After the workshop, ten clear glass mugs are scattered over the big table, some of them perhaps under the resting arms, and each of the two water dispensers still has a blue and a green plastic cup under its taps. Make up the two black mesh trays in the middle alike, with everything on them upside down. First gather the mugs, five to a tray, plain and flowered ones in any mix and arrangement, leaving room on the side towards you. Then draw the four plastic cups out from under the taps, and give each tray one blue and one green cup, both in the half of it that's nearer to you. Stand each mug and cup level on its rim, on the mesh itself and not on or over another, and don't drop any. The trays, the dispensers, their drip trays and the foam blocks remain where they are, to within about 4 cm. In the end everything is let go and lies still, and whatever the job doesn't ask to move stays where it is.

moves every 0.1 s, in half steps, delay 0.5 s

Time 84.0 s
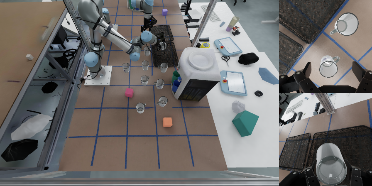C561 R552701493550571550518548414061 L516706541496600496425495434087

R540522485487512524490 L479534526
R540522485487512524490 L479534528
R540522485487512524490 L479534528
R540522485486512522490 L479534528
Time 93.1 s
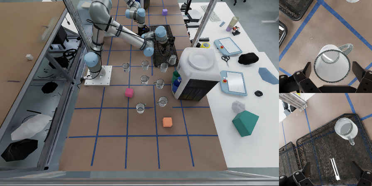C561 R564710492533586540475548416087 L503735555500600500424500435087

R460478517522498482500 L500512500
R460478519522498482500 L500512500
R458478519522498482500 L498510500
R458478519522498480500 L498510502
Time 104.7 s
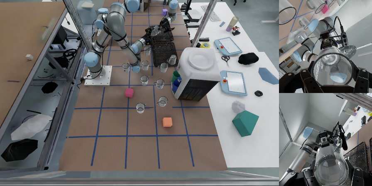C561 R536684523564500577532591474066 L537685524436500423559436451073

L500498500500500500511
hold
hold
hold
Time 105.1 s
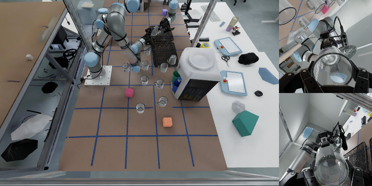C561 R536684523564500577532591474066 L537685524436500423559436451074

R492498490 L508502510
R484498482 L516502520
R477498472 L523502528
R473498467 L529506533
R473498465500500502490 L529506533
R485504466502500516490 L529506535
R499512470503500530490 L529506535
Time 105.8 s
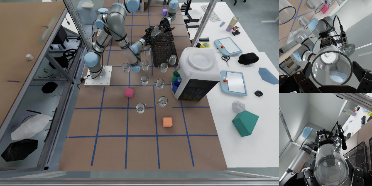C561 R536685523564500577531591474066 L537684525436500423559435451087

R514518478505502544490 L527506533
R526522485505504552490 L527506529
R532526489507506556490 L523506526
R536526491507506558490 L521506524
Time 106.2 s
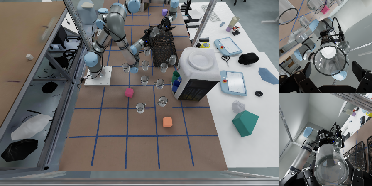C561 R533685519564500577531591474066 L540684528436500423559435451087

R538528493507508558490 L514506518
R538528495507510558490 L510504512
R538528495505512558490 L506504506
R538526495505514558490 L504504504
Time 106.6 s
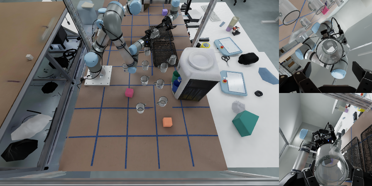C561 R534687517564509577516596475066 L543684532436500423559435451087

R538526495505516558490 L502506502
R538526495505516556490 L502506502
R538526495505518556490 L500506500
R538526495505520556490 L500504500
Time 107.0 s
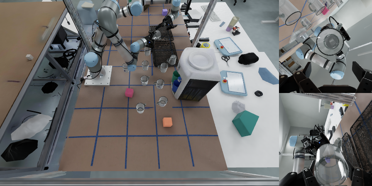C561 R538690516562522575492597478066 L545684534436500423559435451087

R540526495503522556490
R540526495503522556490
R540526495503524554490
R540524495503526554490
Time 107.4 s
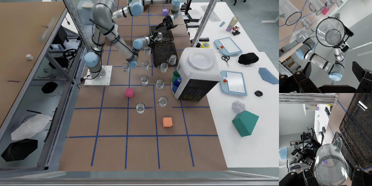C561 R543694515560535572467593482066 L545684535436500423559436451087

R538524495501528552490
R538524495501530552490
R538524495501530550490
R538524495499532550490
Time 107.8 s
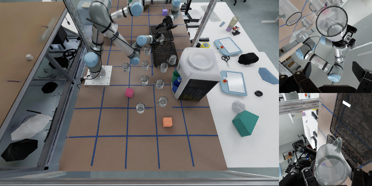C561 R548697514556548567445583487066 L545684535436500423559436451087

R540524495499532550490
R540524495499534548490
R540526495497536548490
R540526495497538548490
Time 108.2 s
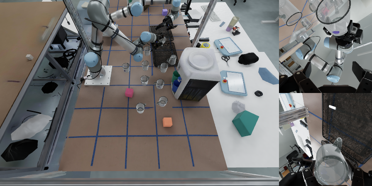C561 R553701514551559562427568495066 L545685535436500423559436451087

R538528495495538546490
R538528493495540546490
R538528493495540544490
R538526493493542542490
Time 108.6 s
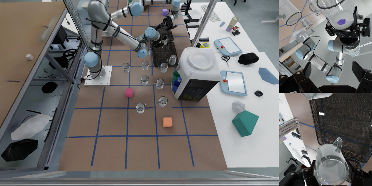C561 R557704513546570555415552505066 L545685535436500423559436451087

R540526493493542542490
R540526495491542540490
R540526495491544540490
R540526495491544538490
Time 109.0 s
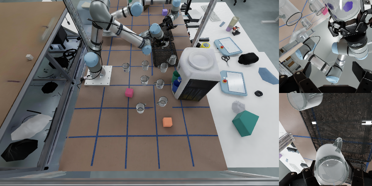C561 R562707512539579547408534519066 L545685535436500423559436451087

R538526495489546536490
R538526493489546536490
R538526493487548534490
R538526493485548534490
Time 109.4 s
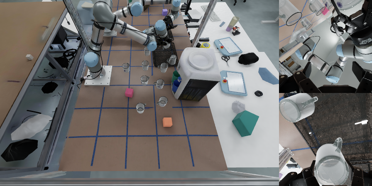C561 R567710512532587538408519534066 L545684535436500423559436451087

R538528493485548532490
R538528495485546530490
R536530495483546528490
R536530495483546526490
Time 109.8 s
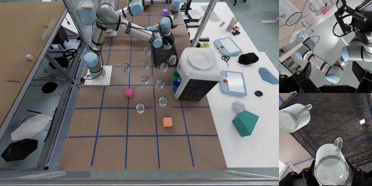C561 R571714511524593529414507551066 L545684535436500423559436451087

R534532495483544524490
R534532495482544522490
R530536495482540520490
R528538495482538518490
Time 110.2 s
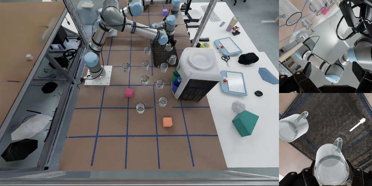C561 R576717510516597519425499567066 L545684535436500423559436451087

R526538495484534516490
R520542496488526512490
R514544498492518508490
R510546498494512504490
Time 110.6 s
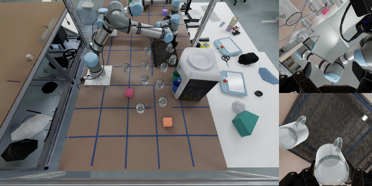C561 R581721509507599509441497581066 L545684535436500423559436451087

R506548500496508504490
R506550500496506502490
R506546500
R504538500
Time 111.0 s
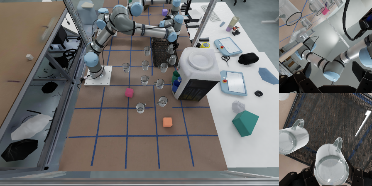C561 R583725509502600503451499587066 L545684535436500423559436451087

R502532500
R500524500500502500516
R500520500500502500516
R500514500500502500516
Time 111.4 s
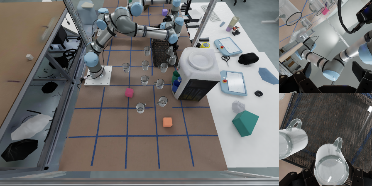C561 R584731509500600500455500589066 L545684535436500423559436451087

R500508500500500500516
R500494500500500502516
R498480500
R498468500
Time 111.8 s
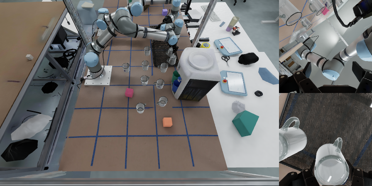C561 R585735509500600500456500590066 L545684535436500423559436451087

R500458500
R500450500
R502446500
R502446500
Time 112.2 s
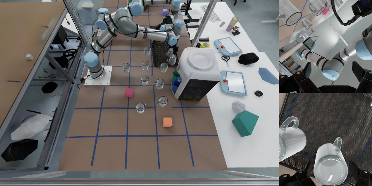C561 R585736509500600500456500590081 L545684535436500423559436451087

R502448500
R502452500
R502454500
R502458502
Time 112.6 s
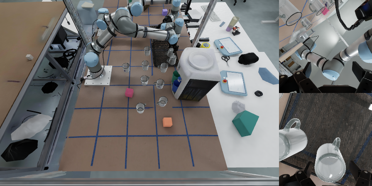C561 R584732509499600500456500590082 L545684535436500423559436451087

R500462502
R500464502
R500468502
R500470500
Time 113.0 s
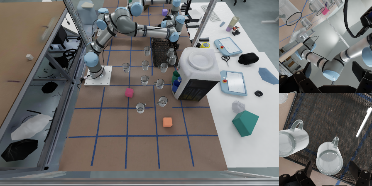C561 R584727509499600500456500590082 L545684535436500423559436451087

R502472500
R502474500
R502476500
R500478500
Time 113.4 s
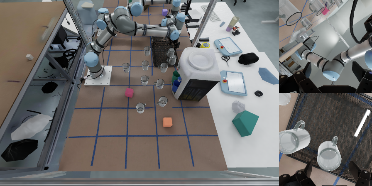C561 R584723509499600500456500590082 L545684535436500423559436451087

R500480500
R500482500
R500482500
R502484500
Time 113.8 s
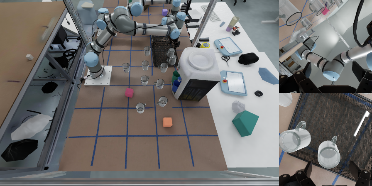C561 R584720509499600500456500590082 L545684535436500423559436451087

R502484500
R502484500
R502484500
R500484500
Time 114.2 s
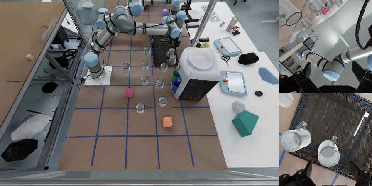C561 R584718509499600500456500590082 L545684535436500423559436451087

R500486500
R500486500
R500486500
R502486500
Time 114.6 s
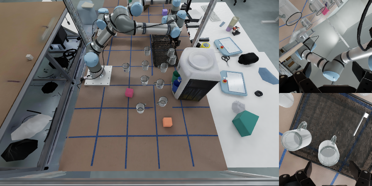C561 R584717509499600500456500590082 L545684535436500423559436451087

R502486500
R502488500
R500490500
R500490500
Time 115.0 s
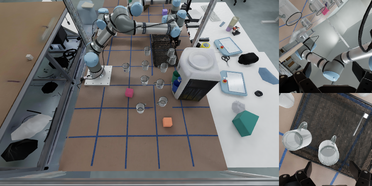C561 R584716509499600500456500590082 L545684535436500423559436451087

R500492500
R500492500
R502494500
R502498500
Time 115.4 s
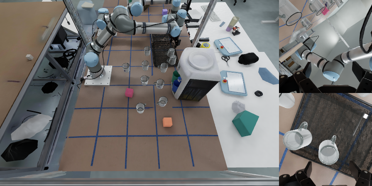C561 R584716509499600500456500590082 L545684535436500423559436451087

R500500500
hold
hold
hold
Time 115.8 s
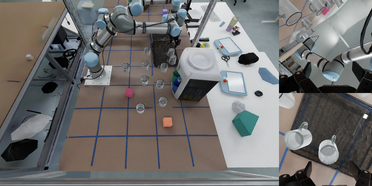C561 R584715509499600500456500590082 L545684535436500423559436451087

R500502492
R495500466500506500500
R490498426500510500500
R481494378500518500500
R466494333500524500500
R445494291500530500500
R421496260500536500500
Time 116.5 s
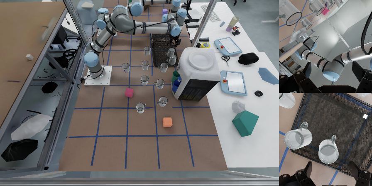C561 R584714508500600500456500590082 L545684535436500423559436451087

R432498307500530500500
R408502296500532500500
R383506286500536500500
R349512269500540500500
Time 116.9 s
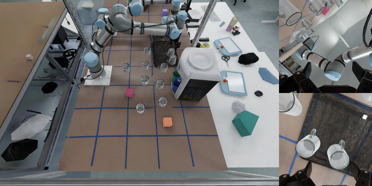C561 R582714496500600500462500592082 L545684535436500423559436451087

R372512317500532500500
R348518317500534500500
R328524328500536500500
R302532328500540500500
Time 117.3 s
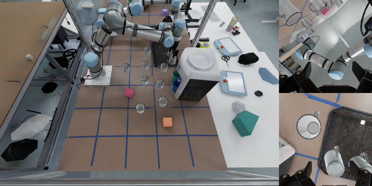C561 R574713470500600500474500597082 L545684535436500423559436451087

R339526369500532500500
R329532384500532500500
R330536402500532500500
R324540412500532500500
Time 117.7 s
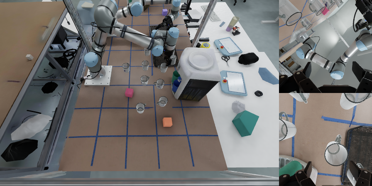C561 R555715443500600500491500600082 L545684535436500423559436451087

R332540426500530500500
R355536443500526500500
R389528462500520500500
R428518478500512500500
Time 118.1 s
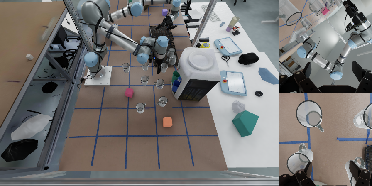C561 R536718428500600500504500600082 L545684535436500423559436451087

R458512487500506500500
R478506494
R490504496
R496502498
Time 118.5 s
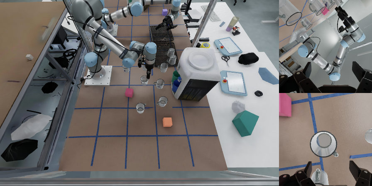C561 R517722418500600500516500599082 L545684535436500423559436451087

hold
hold
hold
R500512500500500500505 L500498498498500498500
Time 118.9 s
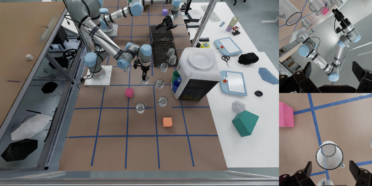C561 R510724416500600500520500598082 L545684535436500423559436451087

R500522500500500500505 L498498498496500494500
R500534502500500500505 L496496496494500492500
R500542502500500500505 L496494496492500490500
R500546502 L496492496492500490500
R500548502 L496490496492500488500
R500548502 L496490496492500488500
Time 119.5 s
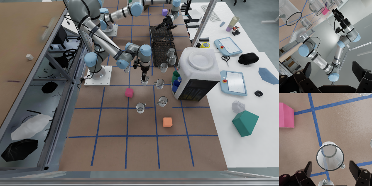C561 R510724416500600500520500598082 L545684534436500423559435451087

R500548502 L494490496490500488500
R500544502 L494490494490500488500
R500540502 L494490494490500488500
R500536502 L496490494490500488500
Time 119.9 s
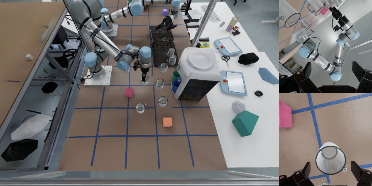C561 R509729416500600500520500598087 L545684534436500423557432453087

R500532502 L496490494492500488500
R500524502500500500460 L496490496492500490500
R500516502500500500460 L496492496494500490500
R500510502500500500460 L496492496494500490500
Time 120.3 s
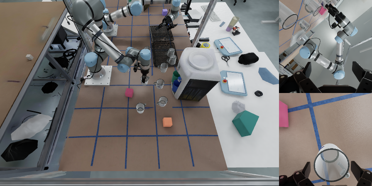C561 R509734416500600500520500598087 L544683534436500423553428456087

R500508502 L496492496494500490500
R500506502500500500460 L496492496492500490500
R498504502500500502460 L496490496492500488500
R496494504500500502460 L496490496490500488500
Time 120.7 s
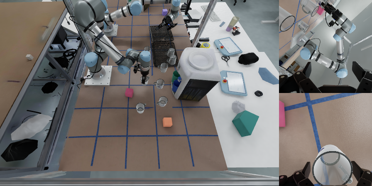C561 R509738416500600500520500598087 L544683533436500423550424459087

R496482504502500502460 L494490496490500488500
R496470504 L490484490482500478500
R498458502 L486478486473500469500
R502450500 L482472482467500459500
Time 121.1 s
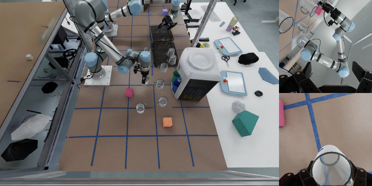C561 R510738416501600499520500598073 L543682533436500423547421461087

R502448498 L480470480461500453500
R502448498 L480468478459500449500
R502448498 L480468478457500447500
R502448498 L480466478457500447500
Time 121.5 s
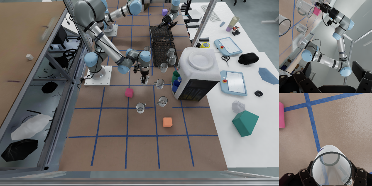C561 R509737416500600500520500598073 L543681532436500423542416465087

R502448500 L478466478457500447500
R502448500 L478466478457500447500
R502448500 L478466478457500447500
R502460500 L482474484467500459500
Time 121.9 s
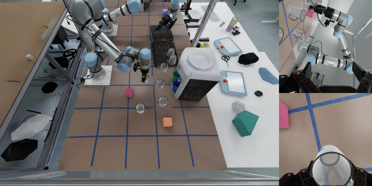C561 R509732416500600500520500598073 L540678530436500423526406479087

R502470500 L488482488477500470500
R502482500 L494488494486500482500
R502488500 L496492496494500492500
R502492500 L498494498
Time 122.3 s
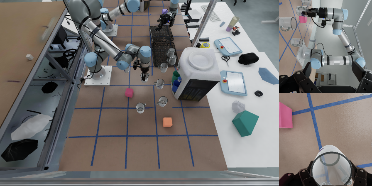C561 R509726416500600500520500598073 L538674527436500423505400497087

R502494500 L498496500
R502496500
hold
hold
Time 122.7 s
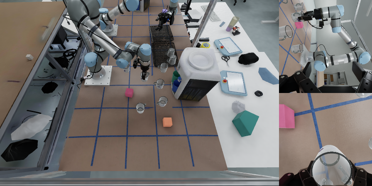C561 R509722416500600500520500598073 L536672525436500423491401508087

hold
R502502500
R512502504500500496490
R526502509500498490490
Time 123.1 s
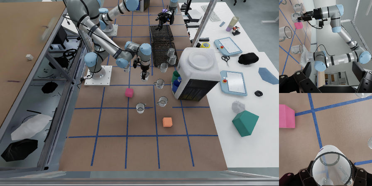C561 R509722416500600500520500598073 L536672525436500423490401509087

R544504515502496484490
R565504525501494476490
R581504532503490470490
R597498542503488462490
R611494554505484456490
R621486565505482450490
R630476577507478446490
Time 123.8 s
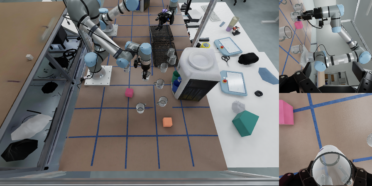C561 R512721417504600500519499598073 L536671525436500423490401509087

R632466589507474440490
R632454601509472436490
R626444613509468432490
R619432625508464430490
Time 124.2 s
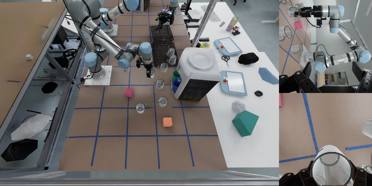C561 R524721421519598502514495599073 L536671525436500423490401509087

R605420638508460428490
R589410650506458428490
R569402659506454426490
R550398667506452426490
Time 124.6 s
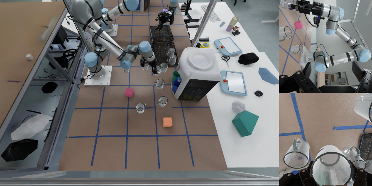C561 R540717431542591508503490599073 L536671525436500423490401509087

R526394671504450426490
R502394674504450428490
R480394674502448430490
R458400673503448432490
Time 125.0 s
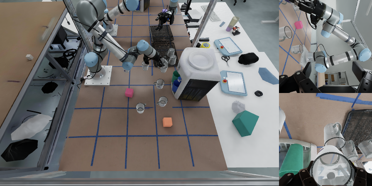C561 R554707447565574519484489598073 L536671525436500423490401509087

R438406669501448434490
R421414662499450436490
R409424652497452438490
R401434640497454442490
